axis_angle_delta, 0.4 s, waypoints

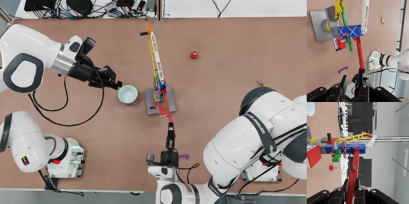R 84 -46 270, 100 -7 -3, 3 1 100, 17. L 196 168 443, -7 -71 -70, 1 -70 72, 25. Camera -124 9 1060, 38 3 -93, 2 -100 -3

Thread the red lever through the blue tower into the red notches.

right position: 2.2 0.8 0.0; rotation: 0.12 0.20 0.97 1.0; gripper: 0.0
left position: 0.0 0.0 0.0; gripper: 2.5
